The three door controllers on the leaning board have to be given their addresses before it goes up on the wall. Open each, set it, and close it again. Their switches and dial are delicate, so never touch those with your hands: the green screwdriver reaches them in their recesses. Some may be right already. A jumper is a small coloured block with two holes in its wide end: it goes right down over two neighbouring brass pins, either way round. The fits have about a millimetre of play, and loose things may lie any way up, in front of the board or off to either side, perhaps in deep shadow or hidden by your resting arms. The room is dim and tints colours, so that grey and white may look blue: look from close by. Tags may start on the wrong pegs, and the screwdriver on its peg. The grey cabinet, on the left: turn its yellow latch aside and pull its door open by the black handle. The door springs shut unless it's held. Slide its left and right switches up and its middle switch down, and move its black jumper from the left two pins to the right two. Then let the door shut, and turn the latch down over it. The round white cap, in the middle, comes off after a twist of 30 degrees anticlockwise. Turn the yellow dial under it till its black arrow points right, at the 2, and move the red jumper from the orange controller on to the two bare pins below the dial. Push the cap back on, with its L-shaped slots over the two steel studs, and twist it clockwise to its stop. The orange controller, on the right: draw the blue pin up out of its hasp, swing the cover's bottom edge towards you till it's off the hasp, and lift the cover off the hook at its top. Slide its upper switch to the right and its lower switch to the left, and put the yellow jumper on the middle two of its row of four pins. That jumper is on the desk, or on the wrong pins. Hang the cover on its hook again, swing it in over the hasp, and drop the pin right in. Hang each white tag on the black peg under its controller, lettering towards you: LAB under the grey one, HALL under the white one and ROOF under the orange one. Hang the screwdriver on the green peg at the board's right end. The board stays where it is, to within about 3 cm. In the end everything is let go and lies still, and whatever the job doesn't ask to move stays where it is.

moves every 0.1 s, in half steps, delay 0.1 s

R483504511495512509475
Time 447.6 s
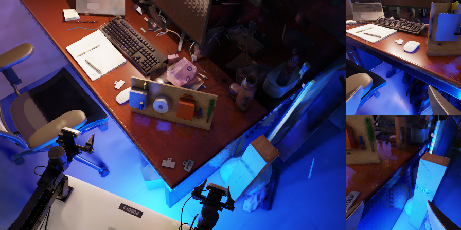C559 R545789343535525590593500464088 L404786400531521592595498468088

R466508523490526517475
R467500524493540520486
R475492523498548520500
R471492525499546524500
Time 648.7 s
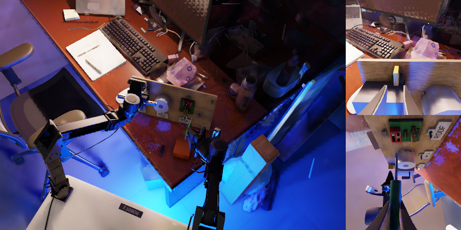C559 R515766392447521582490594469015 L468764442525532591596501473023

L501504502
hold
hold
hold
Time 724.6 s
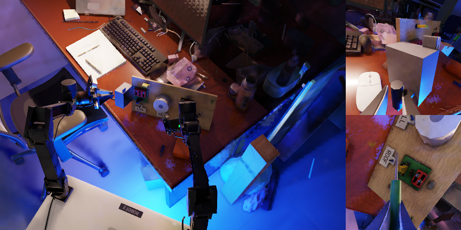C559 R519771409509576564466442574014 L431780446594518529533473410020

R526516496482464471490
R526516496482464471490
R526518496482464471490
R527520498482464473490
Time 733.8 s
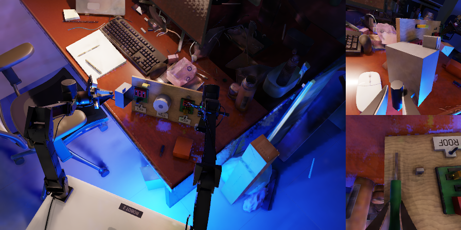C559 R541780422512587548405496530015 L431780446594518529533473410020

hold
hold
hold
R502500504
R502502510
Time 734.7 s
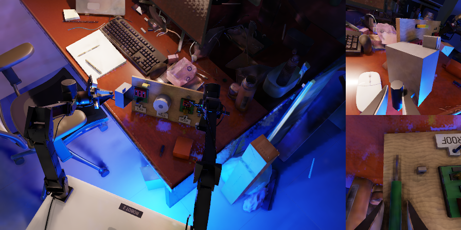C559 R542781424511587548405496530035 L431780446594518529533473410020

R498496501
hold
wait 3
R488470466
R478440431501502502500
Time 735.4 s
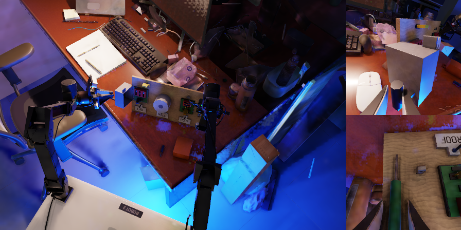C559 R541781422511588547405496530036 L431780446594518529533473410020

R475436439505504507500
R477460464506508510500
R471496486505516522489
R461500494508520529489
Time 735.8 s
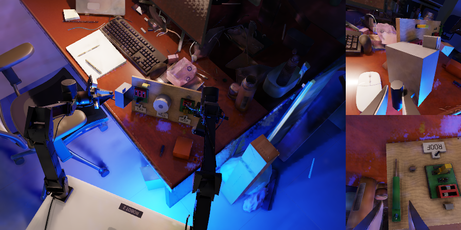C559 R536773413508587548407490534032 L431780446594518529533473410020

R456494498514524535494
R455494501514526535500
R452494504515526537500
R452494504513526538500
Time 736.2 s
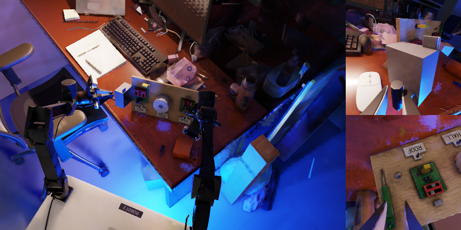C559 R528773412498585553417469546026 L431780446594518529533473410020

R455494506513526538500
R455494507515526537500
R454496510515526537500
R454492510516526539500
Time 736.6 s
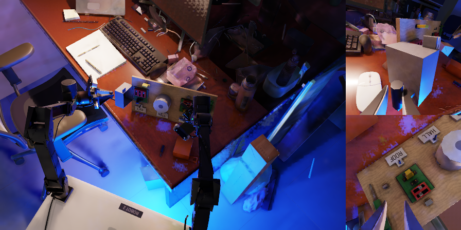C559 R520774412490580559434450556026 L431780446594518529533473410020

R454492510514526540500
R455492512514526540500
R455492512514524540500
R456494514516524539500
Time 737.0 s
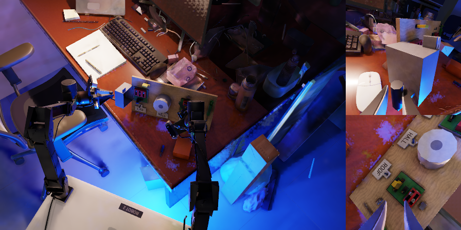C559 R512775413483573566456434561026 L431780446594518529533473410020

R456492514516526539500
R457490516516526539500
R459490515515526537500
R461490516515528537500
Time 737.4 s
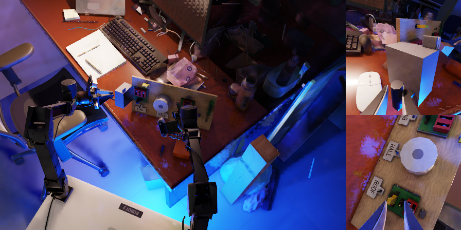C559 R504776414479564574482423561026 L431780446594518529533473410020

R461490516515528537500
R463488515516528539500
R463488515516526539500
R463488515516526539500
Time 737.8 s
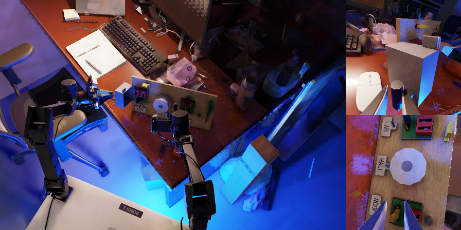C559 R496777416479554581508418557026 L431780446594518529533473410020

R464490517516528539500
R464494517514528540500
R463498515513528538500
R465496514513528538500
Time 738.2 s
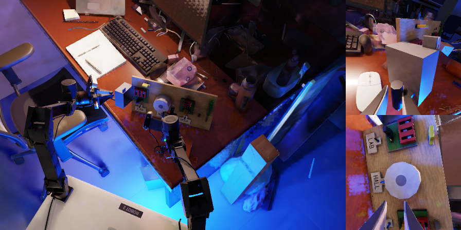C559 R489778418482544588535419548026 L431780446594518529533473410020

R465496514514528540500
R466496516516528539500
R466496516516528539500
R467496514514526540500
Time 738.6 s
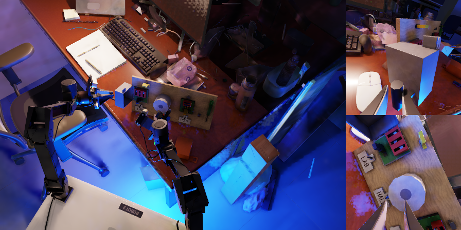C559 R481779420488535593558426535026 L431780446594518529533473410020

R467494515514526540500
R467492515516528539500
R468492517517528541500
R468494517517528541500
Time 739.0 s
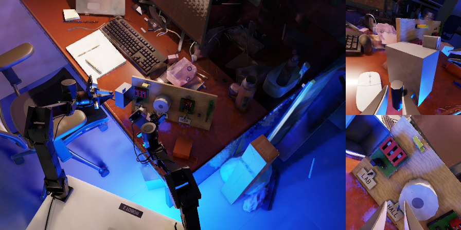C559 R474780422497527596577439520026 L431780446594518529533473410020

R468494517515528541500
R467494515514528540500
R469496515514528540500
R472500516516528539500
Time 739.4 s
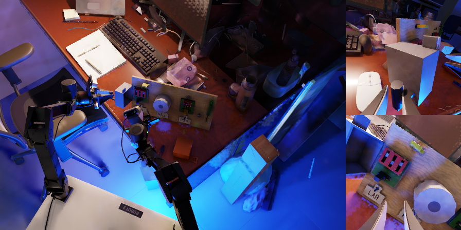C559 R467781425507521598590457502026 L431780446594518529533473410020

R471502518516526539500
R472502520514526540500
R472500520514528540500
R473504518513526538500
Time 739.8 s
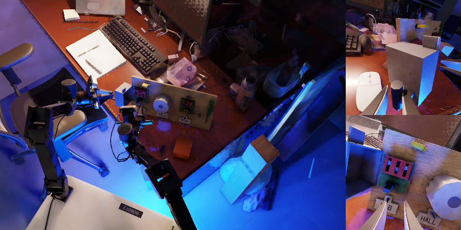C559 R461782429519516597597479485026 L431780446594518529533473410020

R484506509508518525500
R491506510506514521500
R493502514508514520500
R493502509506510515500
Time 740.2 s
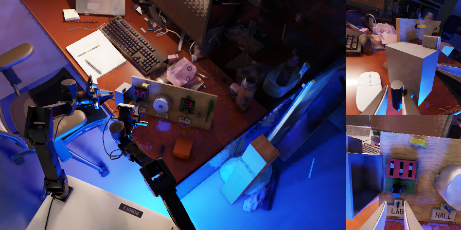C559 R457784432526515595596493475026 L431780446594518529533473410020

R499504509503506507500
R503502514502504506500
R506504515502504504500
R508504514
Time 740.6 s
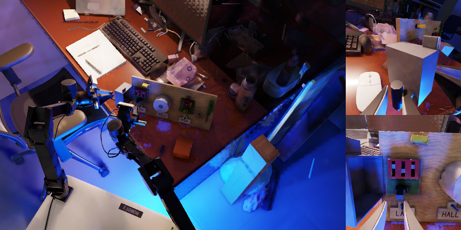C559 R457785434528515595596496472026 L431780446594518529533473410020

R506502515
R506502515503502503500
R505502511
R502498506
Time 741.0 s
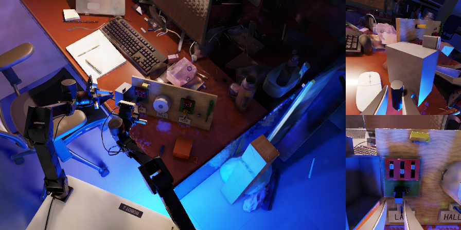C559 R458786436529515594596496471026 L431780446594518529533473410020

R501494502
R501494502
R501494502
R501494502
R501494502
R501494502
R501494502
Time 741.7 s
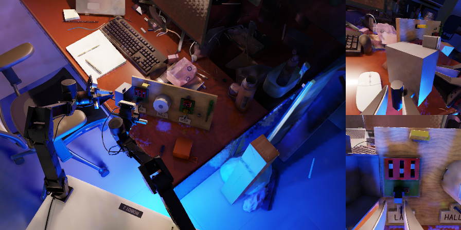C559 R458786436529515595596497471026 L431780446594518529533473410020

R501496502
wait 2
R503502501
R507504501501498502500
R507508508
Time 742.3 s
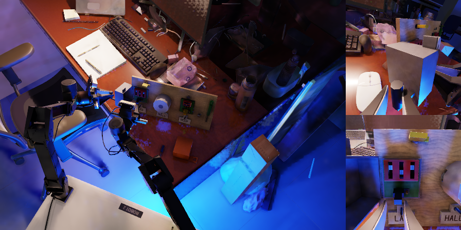C559 R458786436529514595596498471026 L431780446594518529533473410020

R506506515
R504504516
R503508514
R503508514
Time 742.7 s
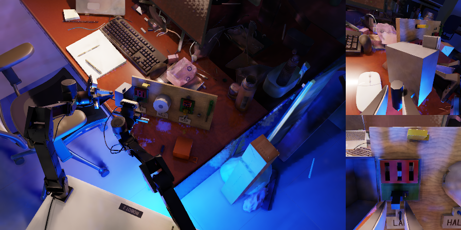C559 R459787439528514595596499472026 L431780446594518529533473410020

R503508514
R503508512
R502506506
R501504502
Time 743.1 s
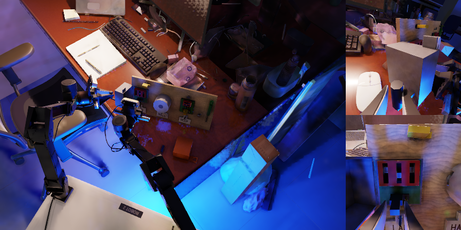C559 R460788441528514595596499472026 L431780446594518529533473410020

hold
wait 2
R500502500499500498474
R500502500500500500474
R500502500500500500488
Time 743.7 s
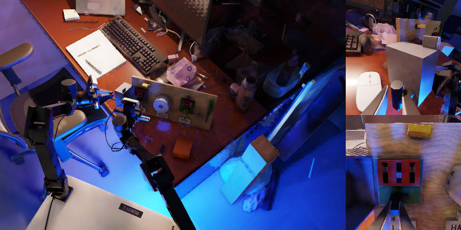C559 R460788441528514595596499472011 L431780446594518529533473410020

R500502500500500500490
R500502500500500500490
R500502500500500500490
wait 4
R495498489
R494494479
R490490470
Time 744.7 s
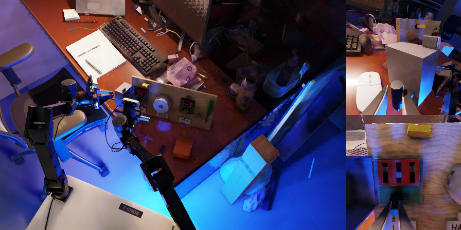C559 R460787440527514595596500472011 L431780446594518529533473410020

R489488468
R489484461
R492476460
R496472469
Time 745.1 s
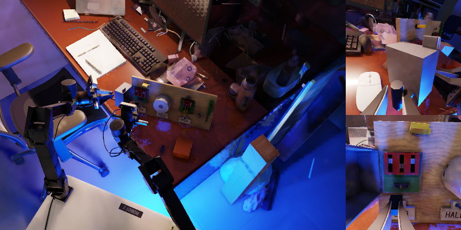C559 R457787433527515595596497473011 L431780446594518529533473410020

R508478482493502505490
R520486490485502506490
R517490495489502505490
R510498504495502504490
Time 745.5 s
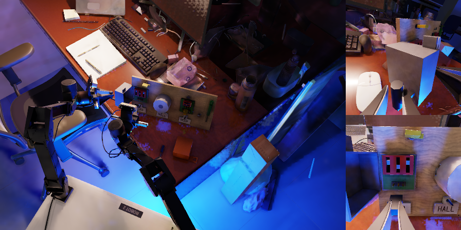C559 R459785431528521594596498472011 L431780446594518529533473410020

R504500509
R505498513
R505504513
R505504513
